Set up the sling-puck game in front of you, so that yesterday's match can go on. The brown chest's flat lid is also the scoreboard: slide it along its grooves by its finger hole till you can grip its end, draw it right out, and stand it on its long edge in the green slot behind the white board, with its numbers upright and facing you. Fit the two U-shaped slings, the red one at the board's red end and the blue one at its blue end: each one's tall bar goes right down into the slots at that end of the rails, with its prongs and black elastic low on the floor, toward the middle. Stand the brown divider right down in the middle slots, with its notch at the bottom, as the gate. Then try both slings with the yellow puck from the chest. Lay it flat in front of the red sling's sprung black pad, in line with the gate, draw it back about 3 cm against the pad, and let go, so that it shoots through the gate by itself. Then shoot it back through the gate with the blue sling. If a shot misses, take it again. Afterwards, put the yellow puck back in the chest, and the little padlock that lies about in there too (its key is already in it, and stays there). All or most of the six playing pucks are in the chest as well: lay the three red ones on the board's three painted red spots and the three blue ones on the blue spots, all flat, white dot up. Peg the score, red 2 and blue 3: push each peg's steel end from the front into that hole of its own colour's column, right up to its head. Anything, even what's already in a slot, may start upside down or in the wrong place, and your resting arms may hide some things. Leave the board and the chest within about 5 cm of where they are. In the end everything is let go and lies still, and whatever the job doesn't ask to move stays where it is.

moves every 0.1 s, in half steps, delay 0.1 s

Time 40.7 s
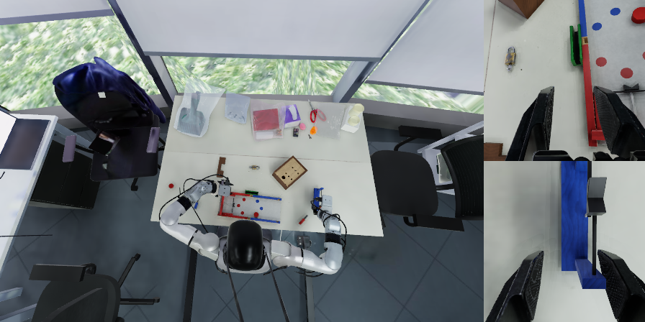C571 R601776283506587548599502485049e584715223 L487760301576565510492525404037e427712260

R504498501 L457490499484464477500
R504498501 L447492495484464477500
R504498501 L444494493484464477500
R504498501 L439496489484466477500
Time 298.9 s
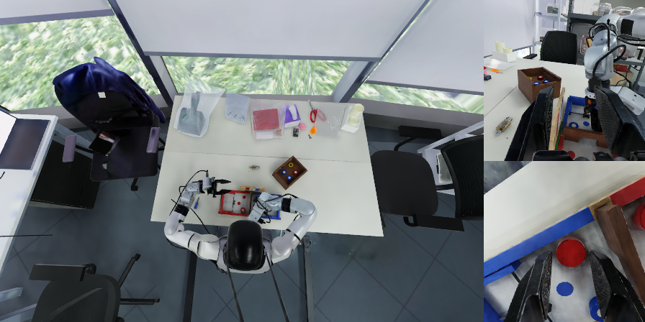C571 R521781275487597477416502555033e567715271 L488735300599489505504491401038e427732253

hold
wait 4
R500500500500500500467
R501500498500500500467
R500500500500500500475
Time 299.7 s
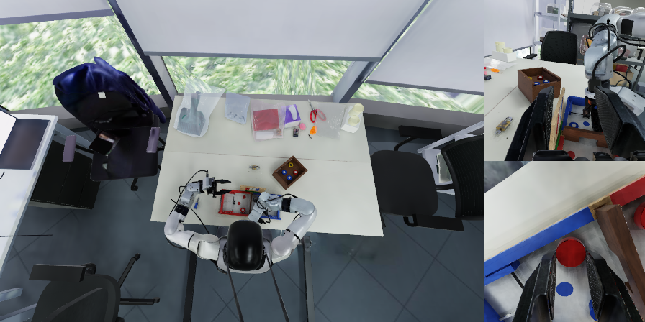C571 R521781275487597477416502555025e567715271 L488735300599489505504491401038e427733254

R500500500500500500476
R501500498500500500475
R500500500
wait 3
R500482500 L516500499506510499500
R500462500 L528500498513520499500
R495446507504498512490 L538502498517526500500
R490440510507496525490 L539508496518528503500
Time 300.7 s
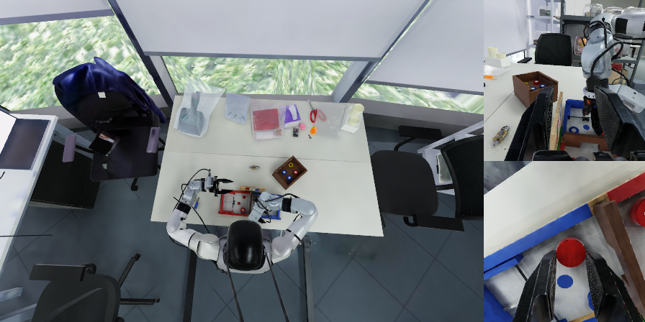C571 R521777276487597479416500555025e568713270 L492734299599487495494497400038e430735258

R485440518512494535490 L539508496518528503500
R477440523515490542490 L538508498519526501500
R476440527515490545490 L539506493513518502500
R478440528517490546490 L543504491508510503500
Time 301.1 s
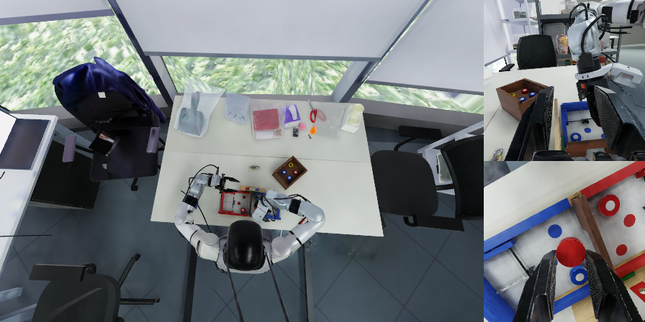C571 R519767279467593486417478551025e573709264 L499734299597488479480508402038e435737264

R478440528517490546490 L529502491503506502500
R479438529517490546490 L520500492
R479436529517490546490 L508498496
R481436531518492547490 L507498497
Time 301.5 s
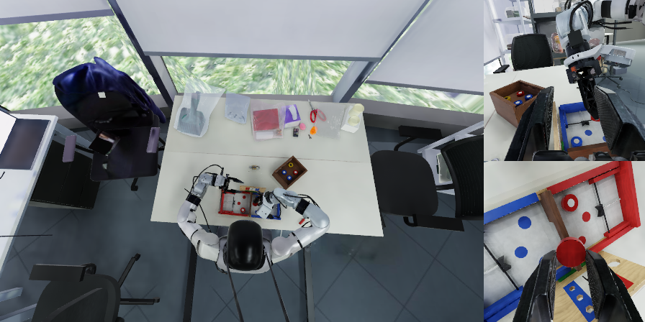C571 R516758285445583493423453543025e576709260 L501735298597490477478509403038e437738266

R481434531518492547490 L507496497
R484434530518492547490 L507498497
R484434533519492545490 L507498497
R485434531519492545490 L507498497
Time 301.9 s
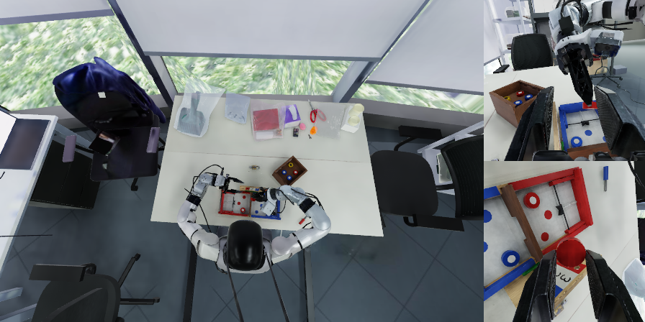C571 R514749290425566497437430534025e577710259 L502735298597490477478509403038e437738266

R489452522513494531490 L507498497
R493456520512496528490e499520504 L507496497
R492458519512498528490e498520506 L507496497
R489452522514498529490 L507496497
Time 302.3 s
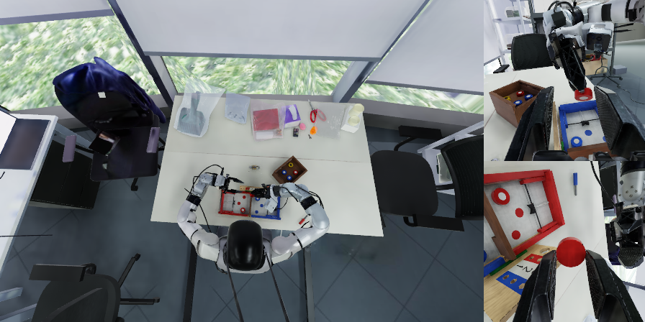C571 R512743293415552498449418528025e577712260 L502735298597490477478509403038e437738266

R495460518512498521490 L505498496
R497468515507498517490 L504498498
R498472513507498517490 L504498498e498490503
R496472512507498517490 L504498498e497490505
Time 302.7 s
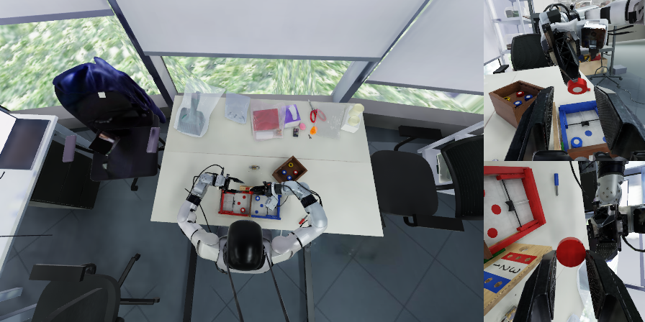C571 R511738295410543499458412522025e576715261 L502735298597490476477509403038e437738266

R498472510507498515490
R498472510507500515490
R496472512507500515490 L502496501
R496474509505500513490 L500496503
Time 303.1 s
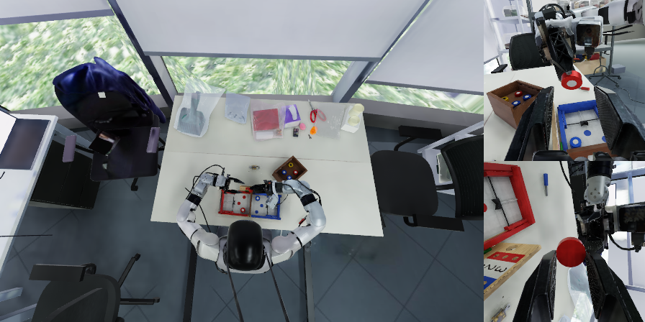C571 R510736296407537499463409519025e575716262 L502735298596490476476509403038e437737266

R498482506503500510490
R500486503503500507490
R500488503
R500488503
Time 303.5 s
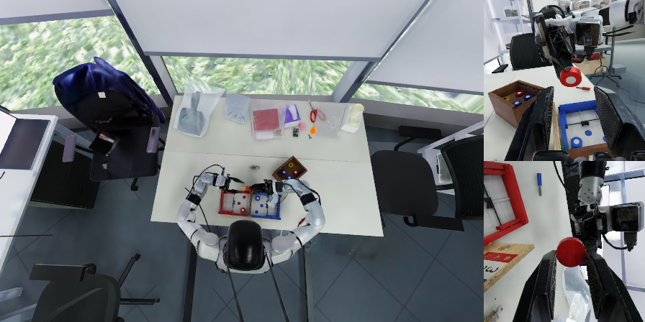C571 R510735297406535499466408518025e575716263 L502735298597490476477509403038e437737266

R500488503
R500488503
R500488503
R500488503
R500488503
R500488503
R500486503
R500488503
R500488503
R499488504
R499488504
R500488503
R500486503
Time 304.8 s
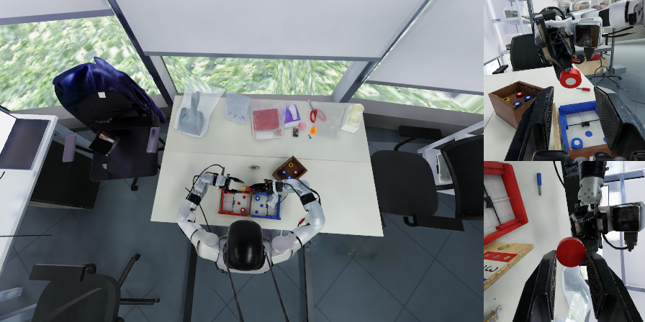C571 R510735297406535499466408518025e575717263 L502734298597490476477509403038e437737266

R499486502
R500488503
R500488503
R500488503
R500488503
R500486503
R500488503
R500488503
R500486503 L514502498
R500488503 L527502497500498497500
R500486503 L533502494
R500486503 L522504496
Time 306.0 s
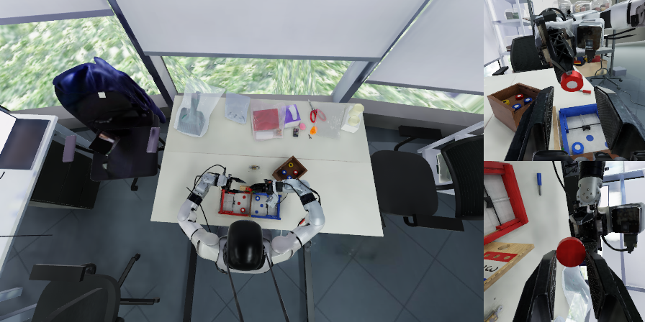C571 R510735297406535499466408518025e575717263 L506734298596488477478509403038e438737267

R500486503 L518504495
R500486503 L515502496
R500486503 L519502494
R499488502 L513502495
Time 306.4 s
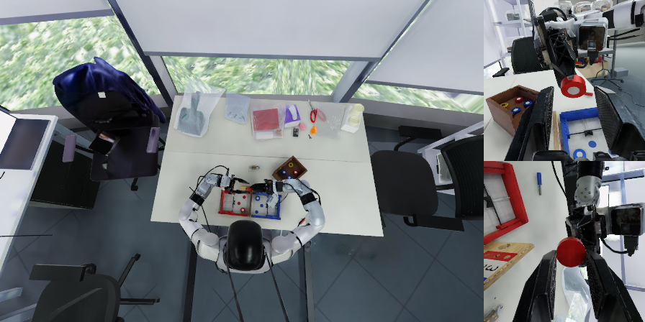C571 R510735297406534500466408518025e575716263 L508734297597488477478509403038e439738267

R499490502 L515502496
R499494502 L515502496
R499496502 L516502494
L511502495
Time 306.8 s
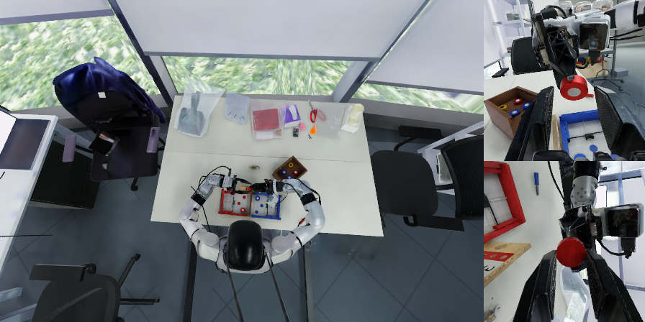C571 R510734297406534500467407518025e575716263 L511734297597488477478509403038e440738268

L505502496
hold
hold
hold
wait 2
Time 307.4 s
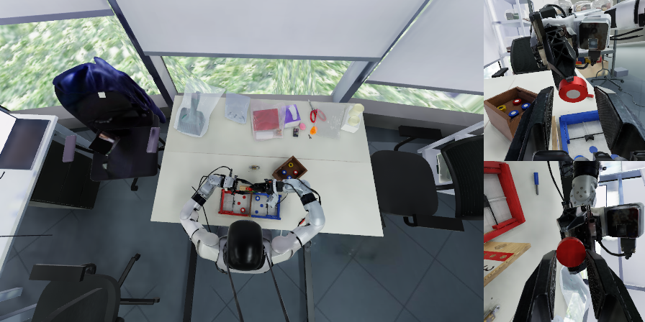C571 R510734297406534500467407518025e575716263 L511734296597488477478509403038e440738268

hold
hold
L500500500500500500483
L500500500498500499483
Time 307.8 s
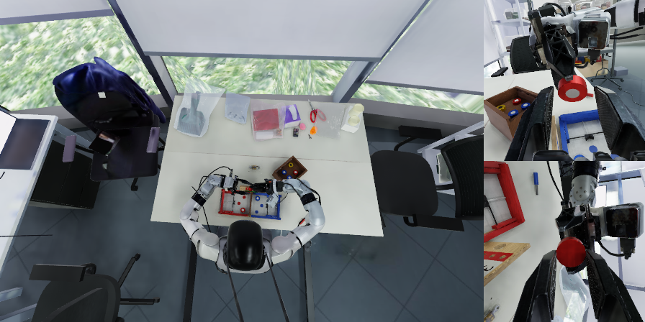C571 R510734297406533500467407517025e575716263 L511734296597489477478509403032e440738268

L500500500498500499490
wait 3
L500500500500500500506
hold
R500498500500500500514 L500500500500500500490
R500498500500500500514
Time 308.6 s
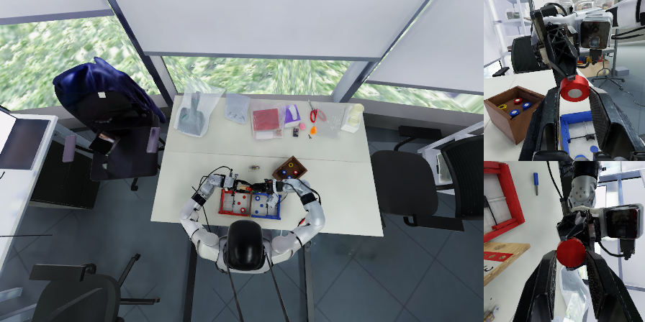C571 R510734297406533500467407517026e575716263 L511734297597489477478509403026e440738268

R500500500500500500512
R503504500
R503504500
R501504498
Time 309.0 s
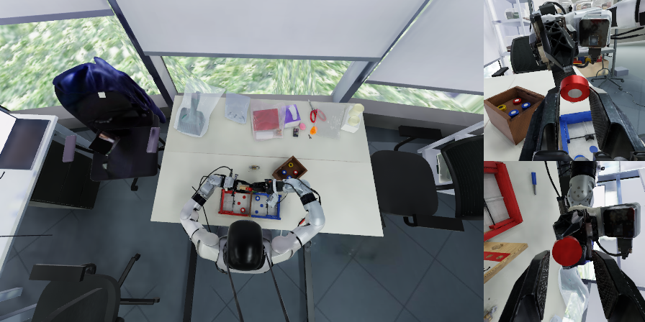C571 R510733298405533500468407517038e575716263 L512734296597489477478509403025e440738268

R502504497
R502504497
R501504498
R501504498
R501504498
R502504497
R502504497
R501504496
R501504498
R501504498
R501504498
R502504497
R501504498
R501504498
R501504498
R501504498
R501504498
R501504498
R501504498
R501504498
R501504498
R501504498
R501504498
R501504498
R501504498
R501504498
R518498498
R536492498
R548490505493508500500
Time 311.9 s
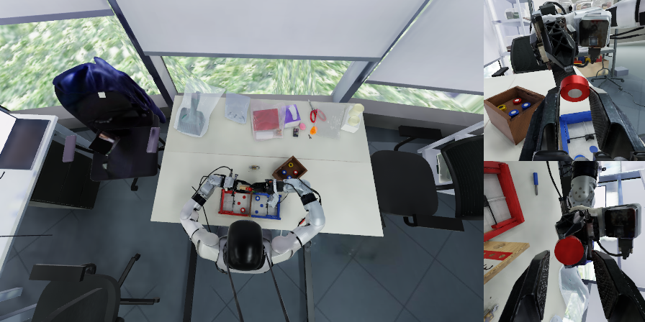C571 R512733297406534500466407517038e575716262 L511734296597489477478509403025e440738268

R549490510487514501500
R545502517478522499500
R540510523472528498500
R536516525468532497500 L510504475509508509490
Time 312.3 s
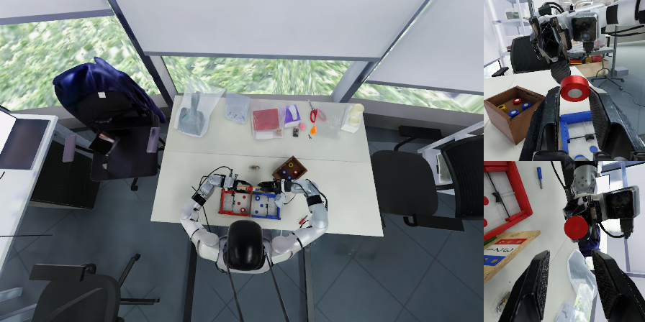C571 R521733299407536507467410530038e577713259 L511734296597489477478509403025e440738268

R536516528468534497500 L521510453520516517490
R533518526468532497500 L529516437527522524490
R535518527468532497500 L529520437530522526490
R536518525468534497500 L526524442530522526490
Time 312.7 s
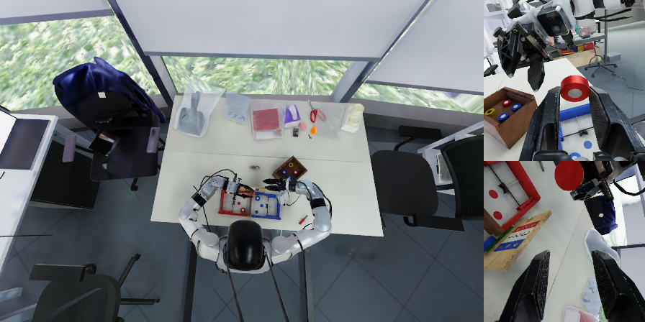C571 R527737304411541517473419552038e579711256 L515736288594503466466520408025e439736269

R538518526468534497500 L524528446532522525490
R536520525468534497500 L519530452532520525490
R535520527467534499500 L515534454532520525490
R538520526468536497500 L510534461532520525490
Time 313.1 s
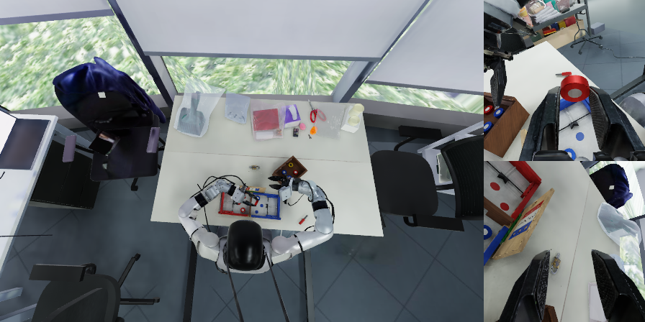C571 R533741307416548526483432571038e580710254 L518740279587524457451531418025e440733271

R538520526468534497500 L508534464533520523490
R539520525466534496500 L505536469533520523490
R540522526466534496500 L502536470533522523490
R542520524466536496500 L500536476533522523490
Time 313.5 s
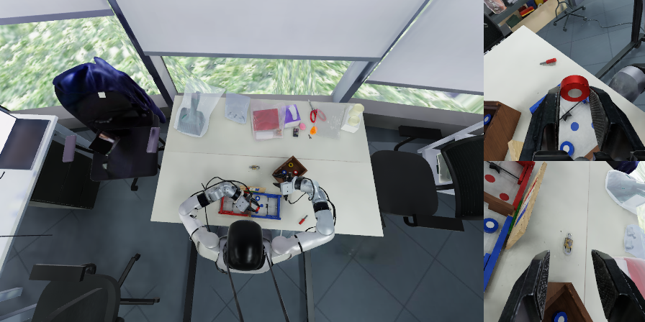C571 R539744311423555531497447585038e580709253 L519745273577544454437539433025e441730273

R542522524467536494500 L498536479534522521490
R543522525467536494500 L494538484534520521490
R543524525467536494500 L492538487534520521490
R543524525468536497500 L490536493535520520490
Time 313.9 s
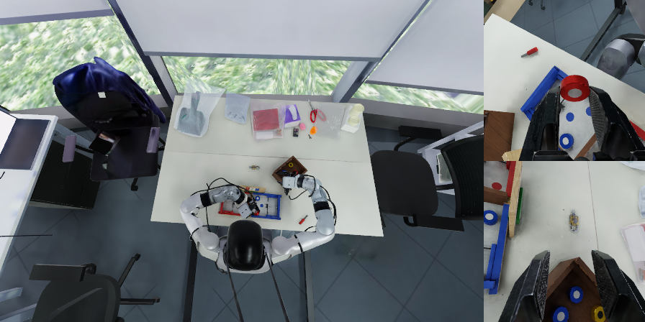C571 R546748315432564535513464592038e579708254 L518751270564562455424543451025e443727276

R543522525468536497500 L490536498535522520490
R542522524469534495500 L488536504535522520490
R543522525467536494500 L487534505535522520490
R546522525467536494500 L485532511535520520490
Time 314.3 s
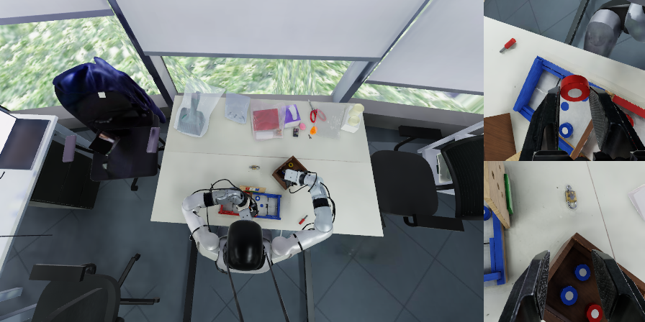C571 R552751319440572534530481593038e578708257 L516756270551577462414542470025e446725278

R547522523467536494500 L484532513536522518490
R547520523467536494500 L482530519536522518490
R548520522467536494500 L482528522536522518490
R535530520475530494500e476522534 L482526526536522518490
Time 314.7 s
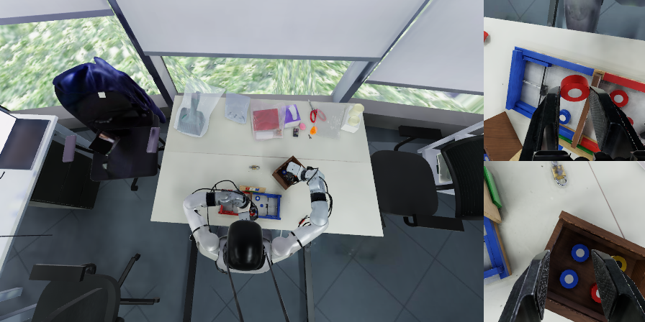C571 R558755323448580530547498588038e574709263 L513761273538589475407537491025e448722279

R527538517485522494500 L482526529536522518490
R518528510493512495500 L480524535536524518490
R513506506499506494500 L481522538536524518490
R512500501 L480520542536524518490
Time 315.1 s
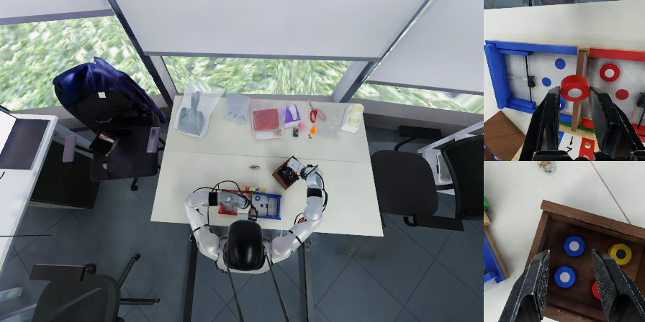C571 R560760325451582529555504584038e571712267 L509764278526596490404527512025e450720281

R509502501 L481518545537522516490
R509500501 L482518551537522516490e511474505
R509500501 L482516553537524516490e513472506
R506500502 L483516552533522516490
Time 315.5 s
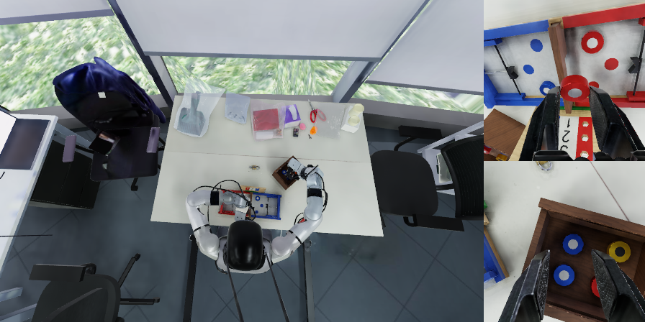C571 R560760325451582529555504583038e571712267 L506766285517598508406513531025e451717282

R507500500 L485516546527518514490
R507500500 L488512541522514511490
R507500500 L494506530514508508490
R509500501 L498510520509504504490
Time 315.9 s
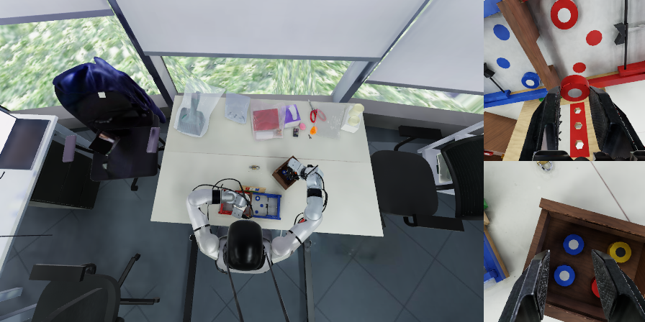C571 R560760325451582529555504583038e571712267 L504769291511597519409502541025e452715282

R509500501 L500514514506502502490
R506500502 L501518513506502502490
R504498501 L499520509
R504498501 L500520507
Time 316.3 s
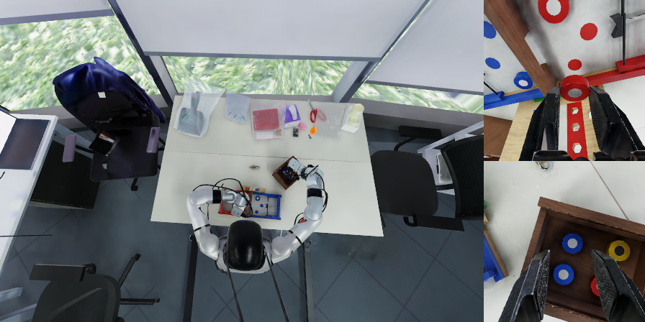C571 R560760325451583529555503583038e571712267 L504771293511597522410500543025e453716282

R504498501 L499520509503500502490
R504500501 L501514508
R504500501 L501508506
R506498502 L501504506
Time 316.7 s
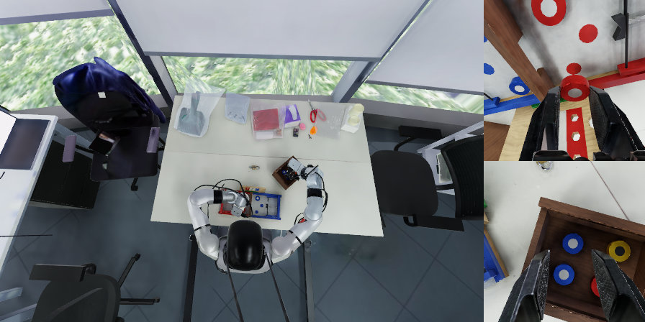C571 R560760325451583529555503583038e571712267 L503773293510597523410499544025e453717282

R506500502 L500502503
R506500502 L499502504
L500502503
L499502504
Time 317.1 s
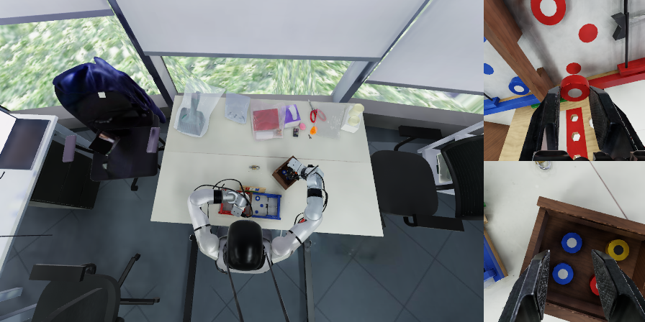C571 R560760325452583529556503583038e571712267 L503773294510597523410499544025e453717282

L501502506
L501502506
L499502504
L500502503
L500502503
L500502503
L500502503
L502502504
L501502506
L501502506
L499502504
L500502503
L500502503
L499502504
L499502504
L499502504
L499502504
L501502506
L500502503
L500502503
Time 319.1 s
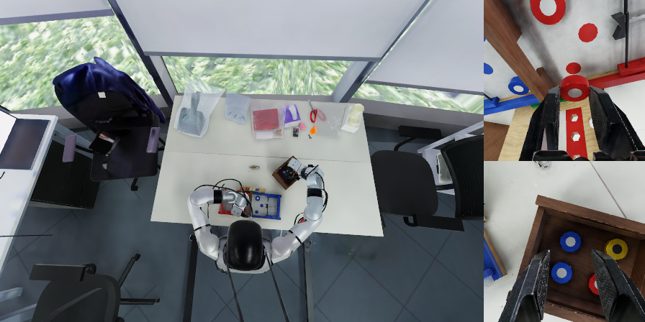C571 R561760325453583529555503583038e571712267 L503773294510597523410499543025e453717282

hold
hold
L502514504
L503524507501500498490
L501528508501502496490
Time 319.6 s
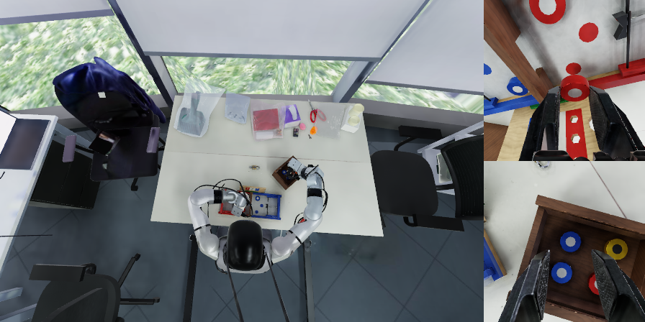C571 R561760325453583529555503583038e571712267 L503776294510597523410500543025e453718282

L500516507
L501514506
L500514503
L500518503
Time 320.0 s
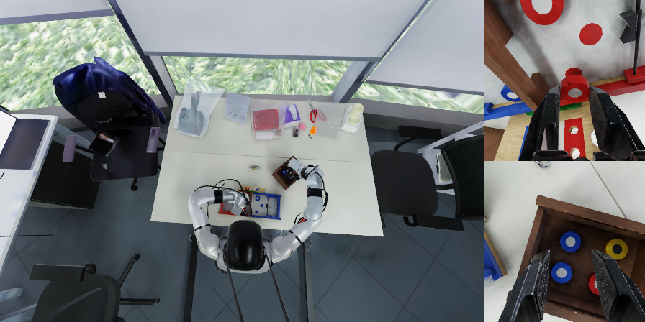C571 R561760325453583529555503583038e571712267 L503778295512597523410500544025e453720282

L502516501
L502516501
L502514501
L502508501
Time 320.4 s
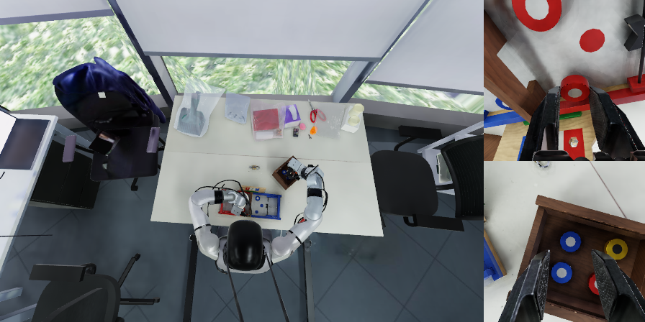C571 R561760325453583529555503583038e571712267 L503781295512597523410500544025e454721282

hold
hold
hold
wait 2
L500500500500500500514
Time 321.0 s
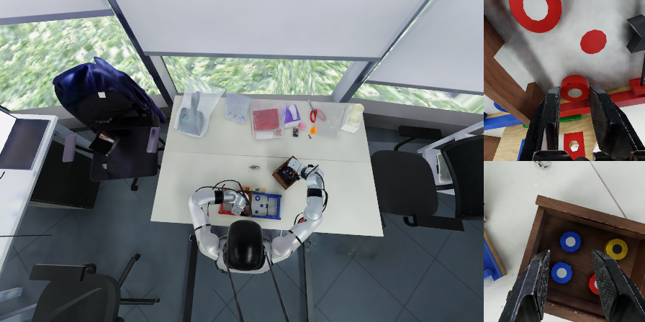C571 R561760325453583529555503583038e571712267 L504781295512597523410500544025e454722282

L500500500500500500508
L500500500500500500505
hold
hold
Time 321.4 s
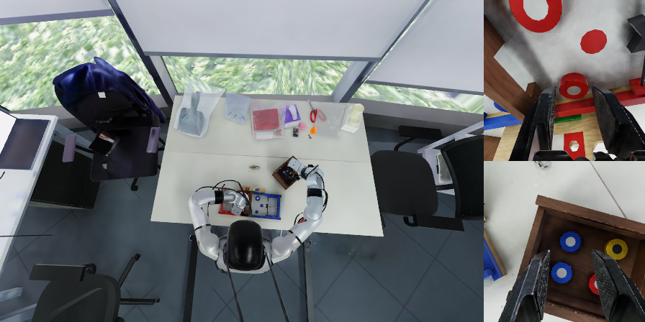C571 R561760325453583529555503583038e571713268 L504781295512597523410500544034e454722282

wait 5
R496516502
R494530505
R495534507500498500500
R500528507
R499524504
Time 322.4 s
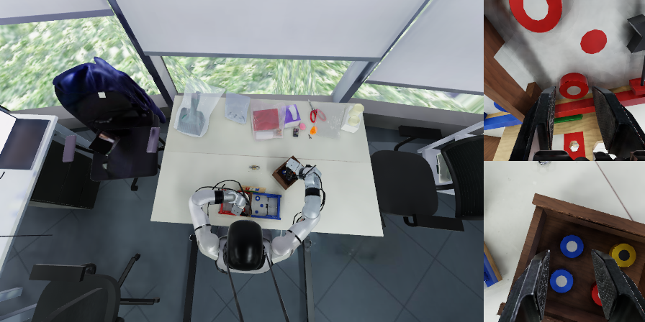C571 R559765326452583528554503584038e569715269 L504781295512597523410500544034e454722282

R499522502
R500518503
R498518503
R499516502
